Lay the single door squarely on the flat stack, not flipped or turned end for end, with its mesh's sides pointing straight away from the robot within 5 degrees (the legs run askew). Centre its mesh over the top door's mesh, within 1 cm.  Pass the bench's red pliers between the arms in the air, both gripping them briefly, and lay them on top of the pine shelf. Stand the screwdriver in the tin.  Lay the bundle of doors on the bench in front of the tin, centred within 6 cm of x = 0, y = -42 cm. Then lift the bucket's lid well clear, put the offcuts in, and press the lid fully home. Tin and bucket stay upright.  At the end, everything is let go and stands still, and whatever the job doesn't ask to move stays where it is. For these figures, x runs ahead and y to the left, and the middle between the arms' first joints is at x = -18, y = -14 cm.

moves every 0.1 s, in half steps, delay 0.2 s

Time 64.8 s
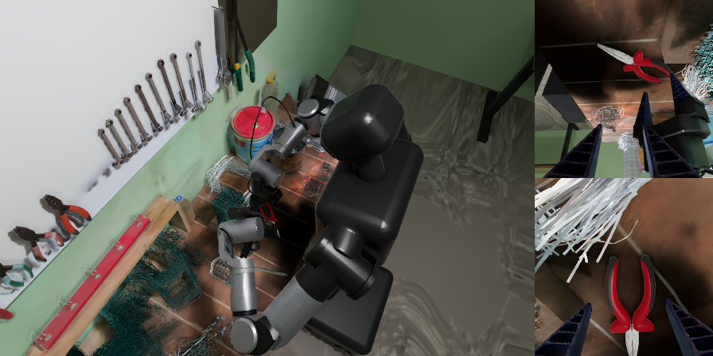C559 R499793393497600507591500541074e542700435 L501760362526587543414500552042e492710266

R504532498
R504530498
R502518499499500498461
R503506501499500498461
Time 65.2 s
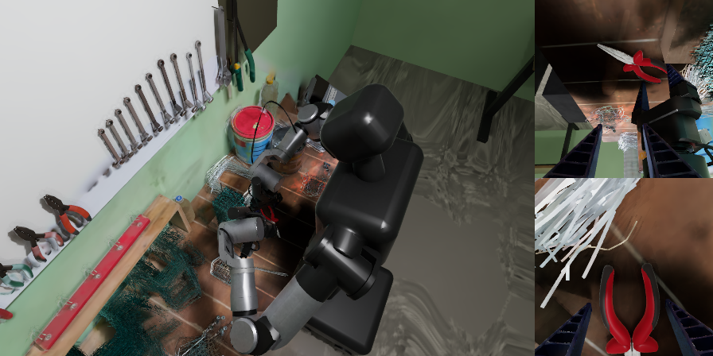C559 R499800393497600507592500540074e542703433 L501760362526587543414500552042e492710266

R500500500500500500476
R502500499500500500478
R502500499500500500478
R500500500500502500478
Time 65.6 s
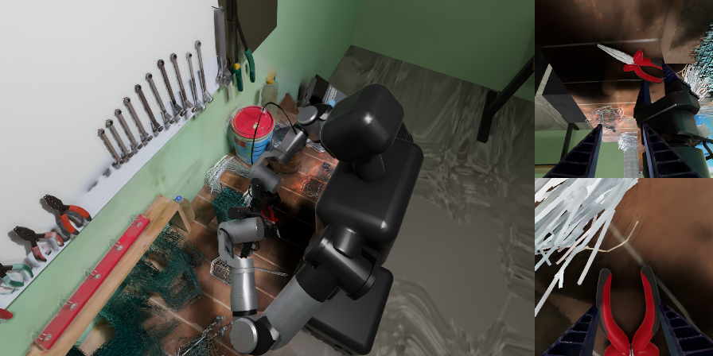C559 R499802393497600507591500541057e542704432 L501760362526587543414500552042e492710266

hold
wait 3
R504474498
R507450496
R504438491499504503490
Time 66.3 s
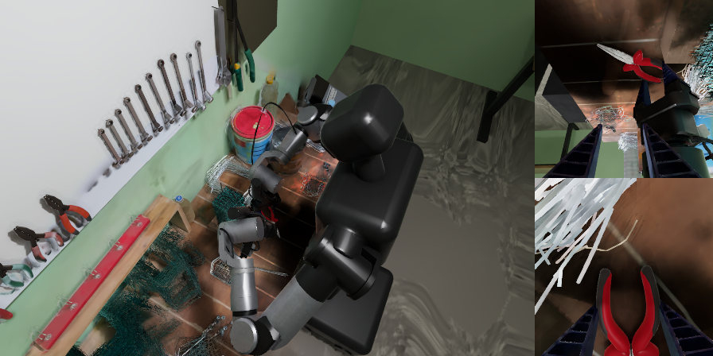C559 R500801393498600507592499540057e543703433 L501760362526587543414500552042e492710266

R510438488499512503490 L502500499
R517442485498532501490 L502500499
R521446480498550501490 L501498502
R525448478500556500490e511508508 L501498502
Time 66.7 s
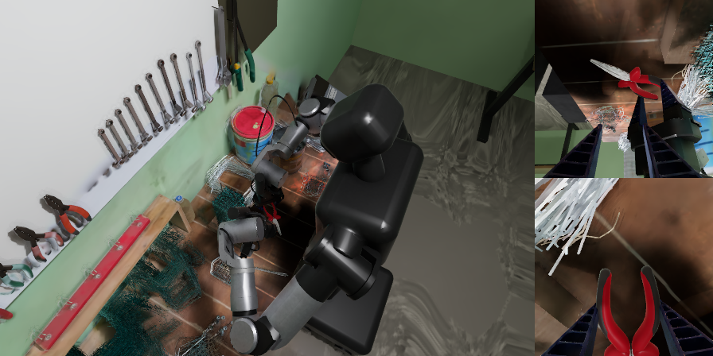C559 R503789391498600507595500530057e543699437 L501760362526587543414500552042e492710266

R527450477498556501490e512512505
R527450475498556501490
R527450477498556501490
R525456478498548501490
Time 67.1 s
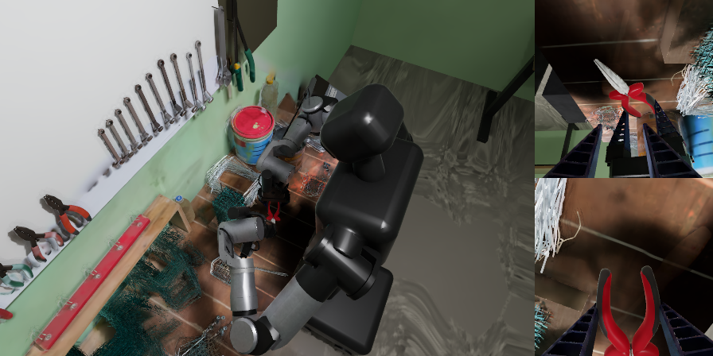C559 R508779388501600508599500487057e545700439 L501760362526587543414500552042e492710266

R522462482498540501490
R513474486498528501490e491478505
R509482491500516500490e488470506
R503490501503506501490
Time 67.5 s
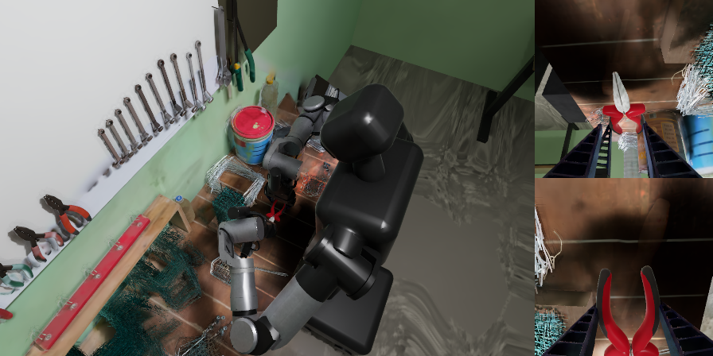C559 R513771384504600506588500453057e545699439 L501760362526587543414500552042e492710266

hold
hold
hold
hold
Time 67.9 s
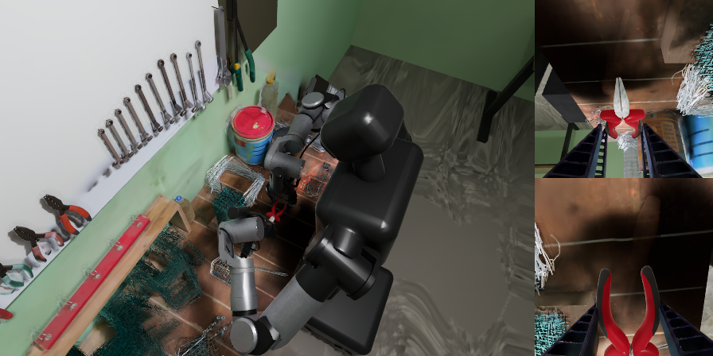C559 R514769383504600506586500449057e544696440 L501760362526587543414500552042e492711266

L507516510
L514530520
L515532521
L512530519
L508528516
L508526516
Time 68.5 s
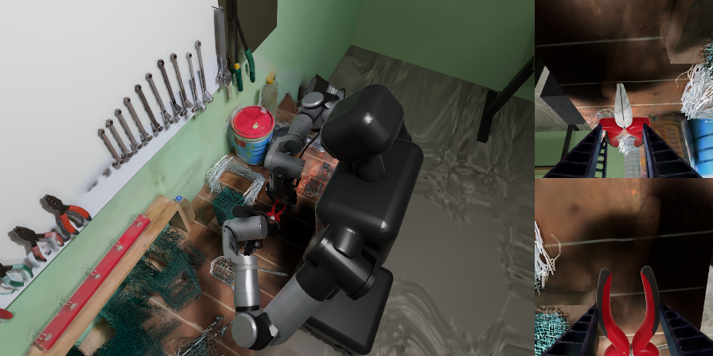C559 R514769384504600506586500449057e544696440 L504765365526587543415500552042e493714269

L503516510500498500460
L501504502500498500460
L497502499500498500473
L499500498500498500483
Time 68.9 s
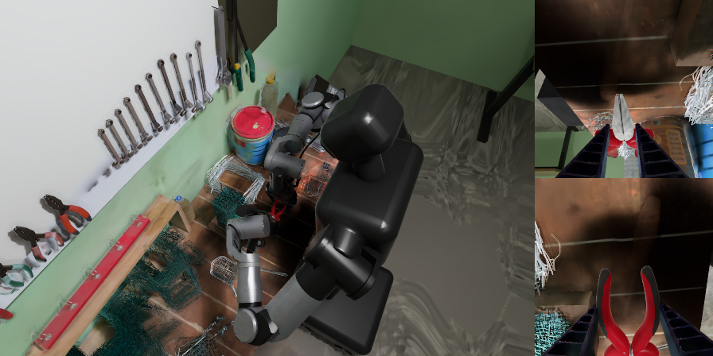C559 R514769383504600506586500449057e544696440 L505769368526587543414500552023e494717271

L497500499500500500483
L497500499500500500483
hold
hold
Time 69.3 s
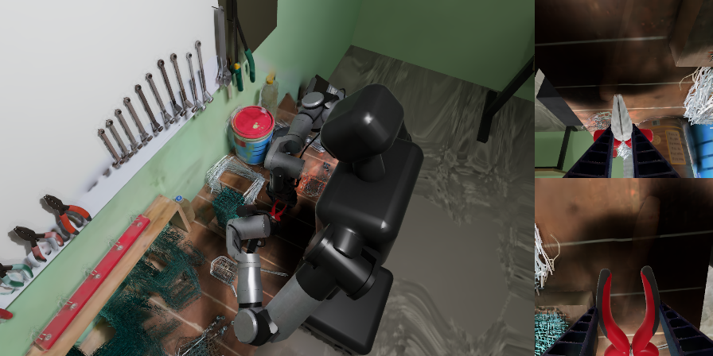C559 R514769383504600506586500449057e544696440 L505769368526587543414500551019e494717271

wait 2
R500500500500500500521
R500500500500500500521
R500500500500500500516
hold
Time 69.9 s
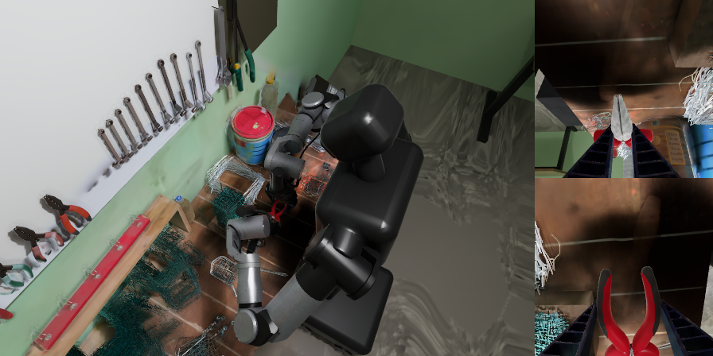C559 R514769383504600506586500449069e544696440 L505769368526587543414500551018e494717271

hold
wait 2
R499478498
R498458496
R499446503 L490488480
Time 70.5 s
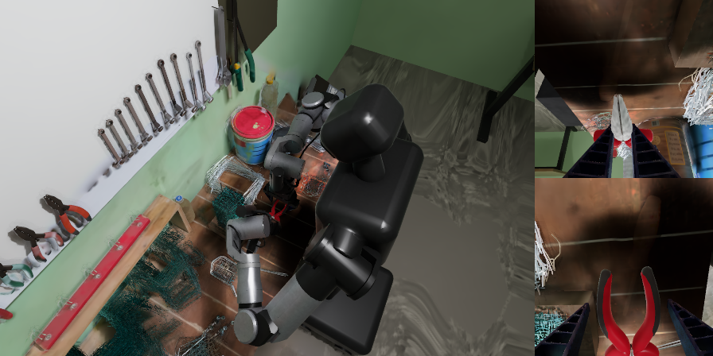C559 R514768383504600506586500449078e544695440 L505769368526587543414500551018e494716270

R505446511e494442519 L479478459
R518454536e516436541 L468470447
R532462562 L465468446
R541470567 L450464433501494502490
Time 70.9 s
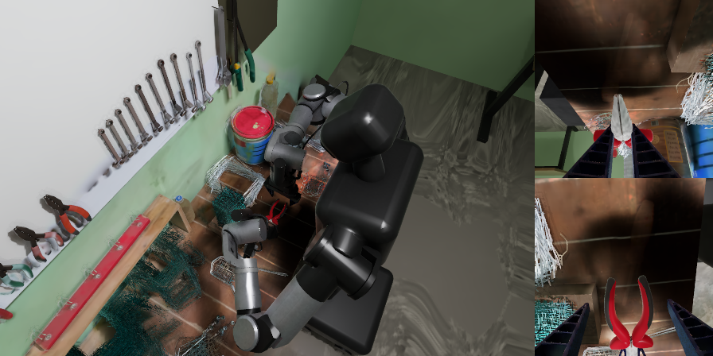C559 R515758386504600506586500449078e544688443 L502766362526587543414501551018e494712266

R539474563 L442460422500492500490
R531482547e549462538 L435460417498490501490
R521486532e536464526 L429462415498488501490e529450447
R511494517 L429462413500488500490e531458455
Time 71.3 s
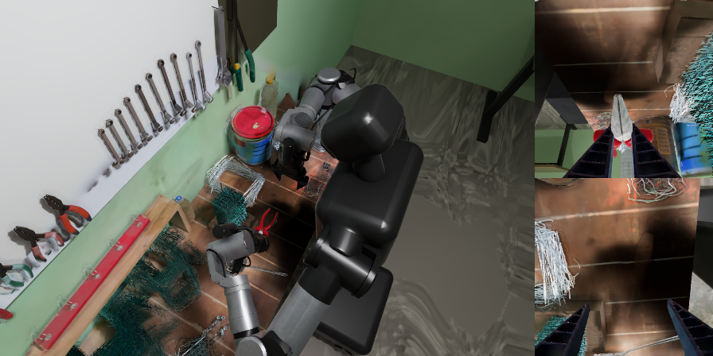C559 R522751399503600506586500449078e554680454 L492758347525586544413501549018e497701254

R504500503 L429462413500488500490
R503502496 L423460420498488501490
L418456427498488501490
Re498484501 L403454455500486504490
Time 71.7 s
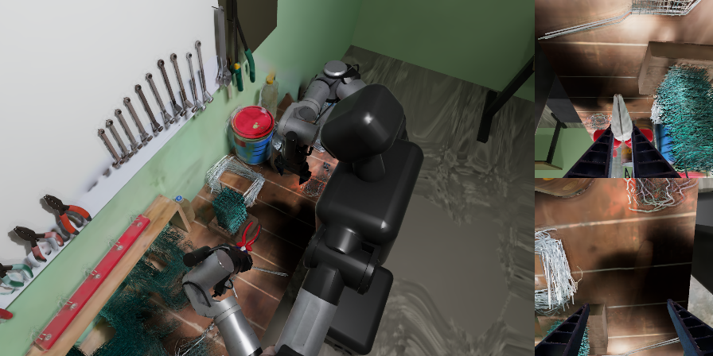C559 R524750402503600506586500449078e558676457 L477750329522586546409500542018e501692245

Re498482501 L393452480502486508490
L395452514503488510490
L397458532503488510490
L398460541503490510490
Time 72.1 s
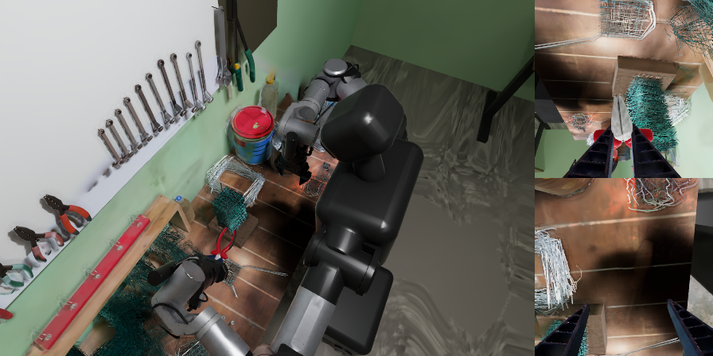C559 R524750402503600506586500449078e557674457 L457740322514587548406496534018e497686247

L398460543503490510490
L400464551503488510490
L401470557505488509490
L406484566505490509490
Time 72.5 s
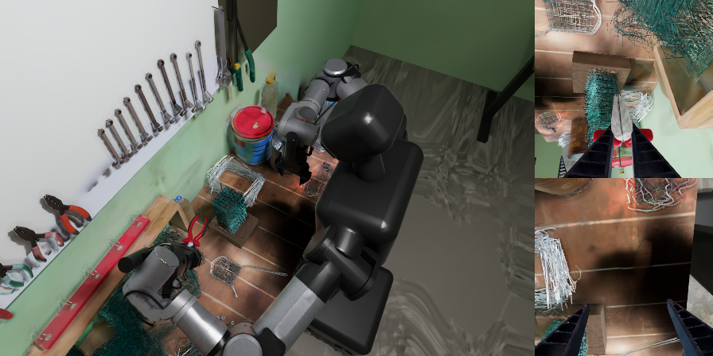C559 R524750402503600506586500449078e557674457 L435732330503587550404488527019e485685258

L406494571503490510490
Re500488500 L418502569503490510490
Re500488500 L427506564504490507490
L449524544502496504490
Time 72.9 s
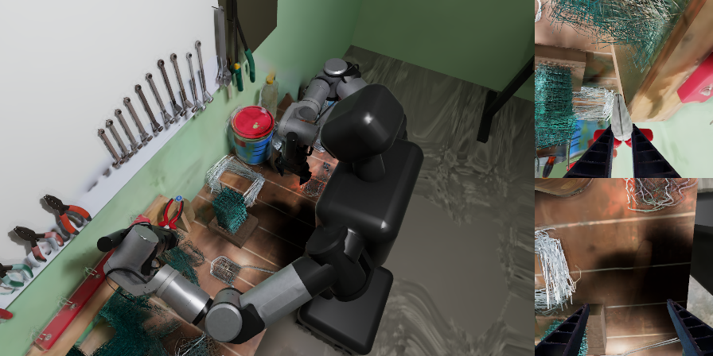C559 R524750402503600506586500449078e557674457 L415729344493585552404481519019e475685275

L463536528
L477538512
L488530506
L494526501
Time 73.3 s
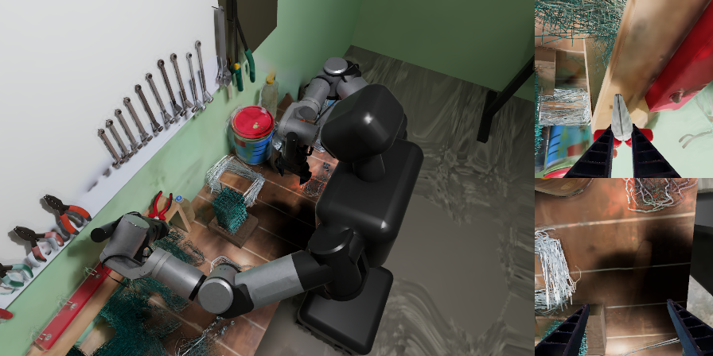C559 R524750402504600506586500449078e557673457 L405735352489584553404478516019e472685288

L498522501
L500514500
L499508498
hold
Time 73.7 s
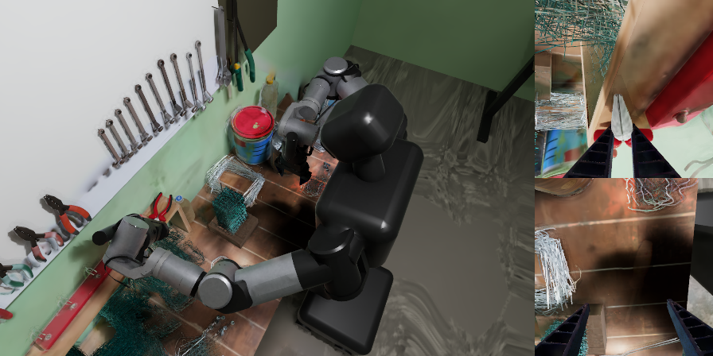C559 R524750402503600506586500449078e557672457 L404739353489584553404478516019e471686291

hold
hold
L499500498498498501514
L499500498498498501513
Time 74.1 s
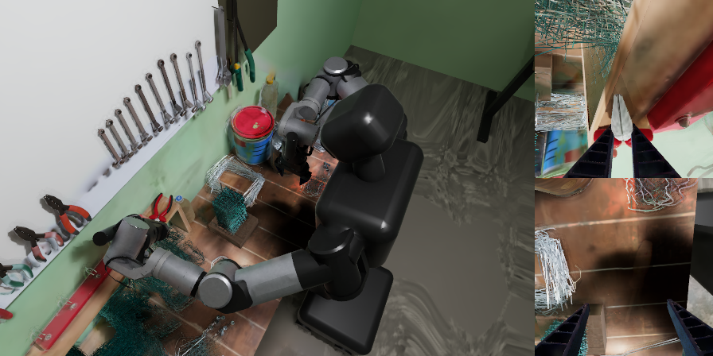C559 R524750402503600506586500449078e557672457 L404740353489584553404478516019e471687291

L501500497500500500510
L502502499
hold
hold
